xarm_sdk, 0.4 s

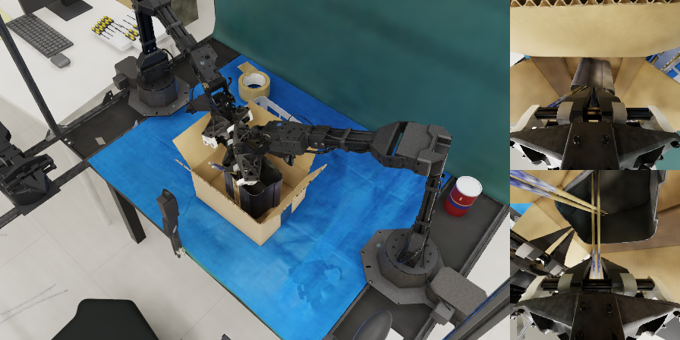R -136 6 175, -19 52 -83, -56 -75 -34, 15. L -65 50 143, -4 -33 -94, 100 2 -5, 0. Camera -617 -523 1074, 46 41 -79, 67 -74 0
right.set_servo_cartesian([-135.8, 6.2, 175.3, -157.7, 26.0, -26.5])
right.set_gripper_position(223)
left.set_servo_cartesian([-65.2, 49.8, 143.0, -176.8, 19.1, 92.0])
left.set_gripper_position(0)

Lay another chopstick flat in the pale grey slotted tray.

right.set_servo_cartesian([-141.0, 7.9, 160.7, -157.9, 25.9, -26.5])
right.set_gripper_position(232)
left.set_servo_cartesian([-63.7, 52.3, 138.1, -176.9, 17.8, 92.2])
